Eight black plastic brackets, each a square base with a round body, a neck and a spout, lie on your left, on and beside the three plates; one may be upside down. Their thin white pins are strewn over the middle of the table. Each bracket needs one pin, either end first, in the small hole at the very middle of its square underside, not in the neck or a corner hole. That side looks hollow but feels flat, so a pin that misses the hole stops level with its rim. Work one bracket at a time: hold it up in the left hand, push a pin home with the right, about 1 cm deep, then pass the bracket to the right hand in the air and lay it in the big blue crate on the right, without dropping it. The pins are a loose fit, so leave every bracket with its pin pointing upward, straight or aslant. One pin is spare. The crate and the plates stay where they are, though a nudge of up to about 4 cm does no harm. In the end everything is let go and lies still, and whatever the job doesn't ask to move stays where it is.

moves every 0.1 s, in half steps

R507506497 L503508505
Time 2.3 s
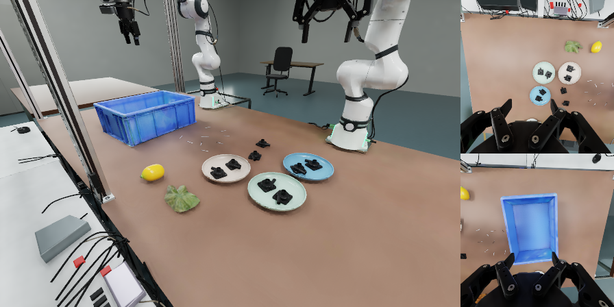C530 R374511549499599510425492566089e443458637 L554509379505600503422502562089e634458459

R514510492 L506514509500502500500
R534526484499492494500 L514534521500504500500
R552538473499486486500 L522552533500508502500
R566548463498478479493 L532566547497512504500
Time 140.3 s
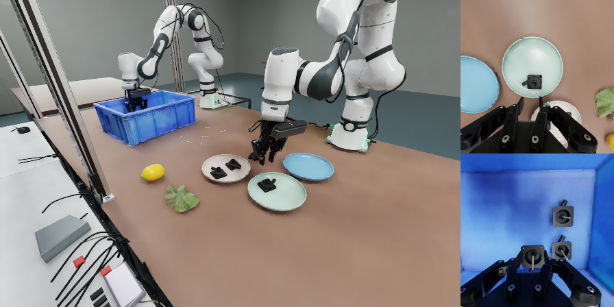C530 R357609554499600499439499421054e439474606 L533601401495600502412497452040e615466458

R484538507 L504560478494504489500
R484536507 L501550482496506491500
R484536507 L499542486496506491500
R484536507 L498536487495506493500
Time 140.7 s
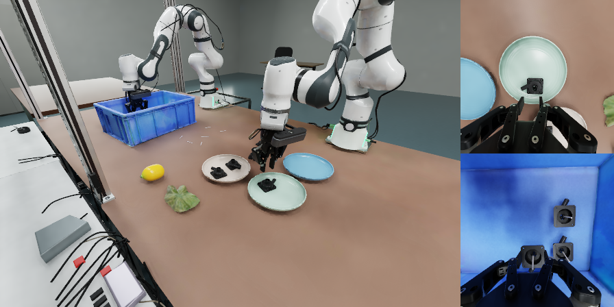C530 R357611554499600499439499421054e439475605 L534607400497600502412498452040e611468456

R485538505 L498534487495506493500
R483540505 L498532489497506493500
R482542507 L498528491497506493500
R482544507 L498524491497506493500
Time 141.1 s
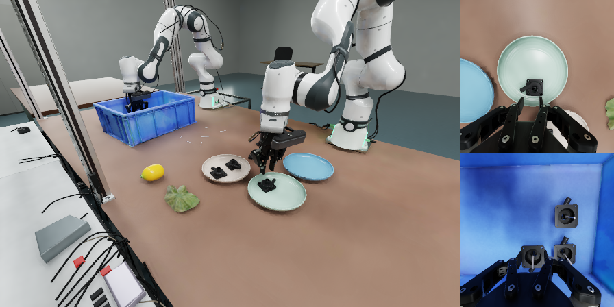C530 R357613554499600499439499421054e438476604 L534609399497600501412498452040e610469456

R482538507 L498520491497506493500
R483532505 L498518491497506493500
R483526503 L498518491497506493500
R483522503 L498518491497506493500
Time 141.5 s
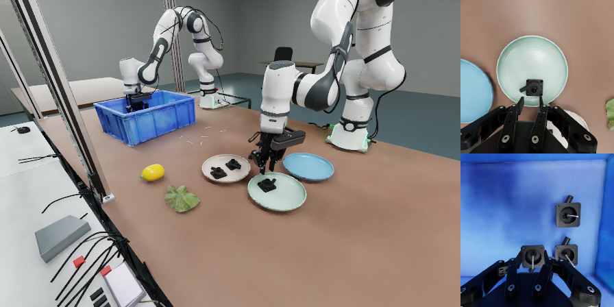C530 R357616554499600499439499421054e438477603 L534609399497600501412498452040e610469456

R485520505 L497518493497506493500
R489516504 L499514494499504496500
R498508502 L501508496
L503500496
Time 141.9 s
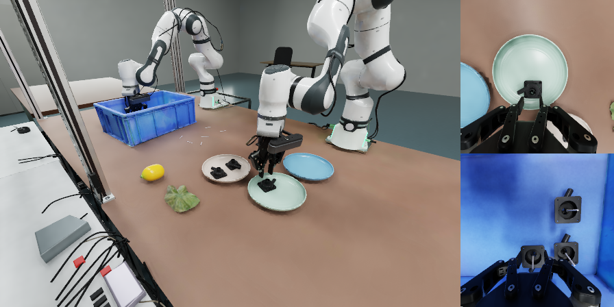C530 R355618555500600500438499421054e436479601 L533612398500600500411500454040e607471455

R504502501 L504494499
R504502501 L506492501
R504502501 L505494505
R504502501 L505494505
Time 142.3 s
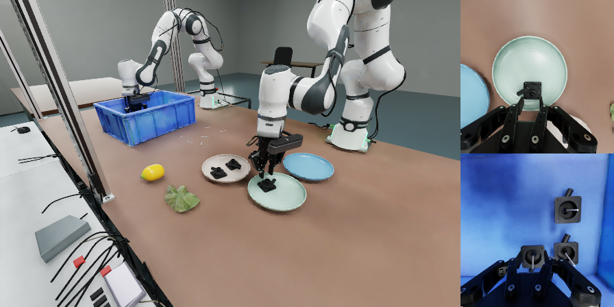C530 R355618555500600500438500421054e436479601 L533612398500600500411500454040e607472455

R504502501 L503494507
R504502501 L503494505
R504502501 L503494505
R504502501 L503494505
R504502501 L504494503
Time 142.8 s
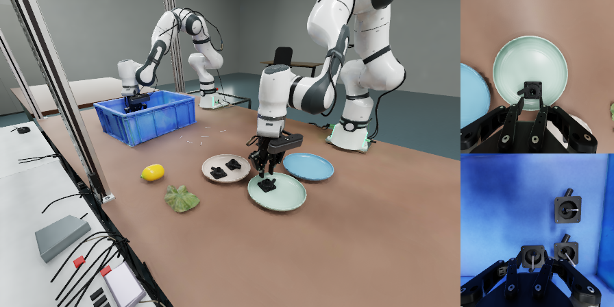C530 R355618555500600500438500421054e436479601 L533612398500600500411500454040e607472455

R504502501 L504496503
R504502501 L504498503
R504502501 L504500503
R504502501 L504502503
R504502501 L504502503
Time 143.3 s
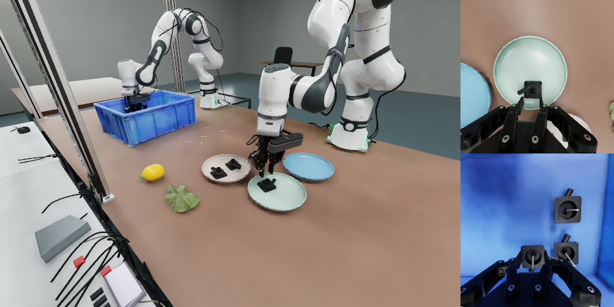C530 R355618555500600500438500421054e436479601 L533612398500600500411500454040e607471455

R504502501 L504502503
R504502501
R504502501
R504502501
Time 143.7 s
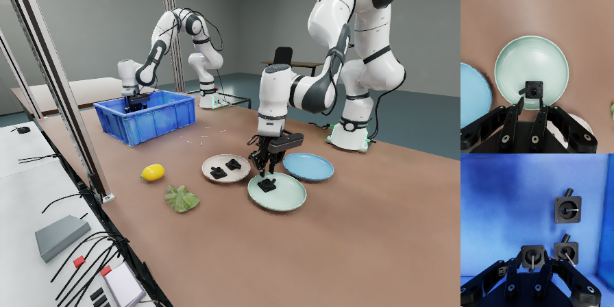C530 R355618555500600500438500421054e436479601 L534612398500600501411501454040e607471455

R504502501
R504502501
R504502501
R504502501
R504502501500500498514 L499504496
R504502501500500498513 L499508494
R504502501500500498513 L502518488
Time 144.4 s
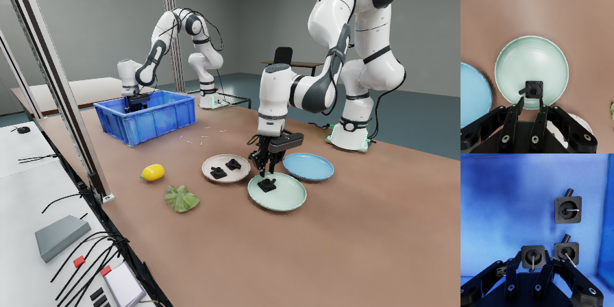C530 R355618555501600500438501421063e436479601 L534612398500600501411500454040e608471455

R504500501500500500507 L504528480
R498496500 L502536478
R496492499 L500542478500502500500
R496484499 L495542481
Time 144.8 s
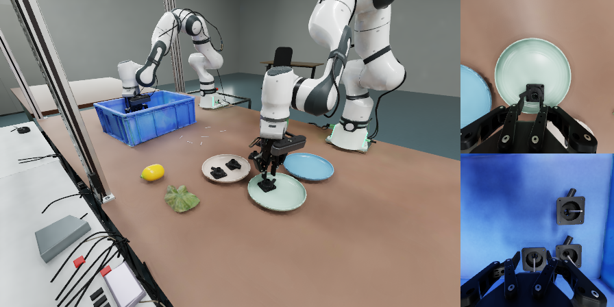C530 R355619555501600500438501421066e436480600 L536614397500600500412500453040e607472454

R496478499 L492538486
R498472502 L488530488
R499464504 L486522489
R505446507 L486518489
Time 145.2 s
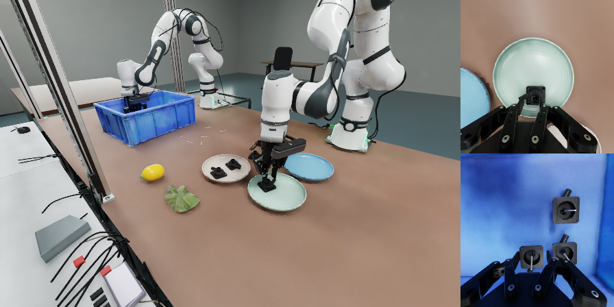C530 R354618554500600500438500422066e436479601 L536616397501600500411501453040e606473454

R509428508 L486516489
R511406508 L486516489
R512392510 L485516491
R512392510 L485514493
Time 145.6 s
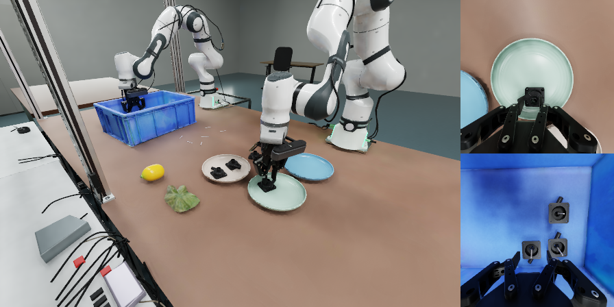C530 R353607553500600499439499421066e438475605 L536617396501600500411501454040e605473453

R516392511 L486510497
R518392512 L490504500
R518392512 L496500501
R516416511 L500496502
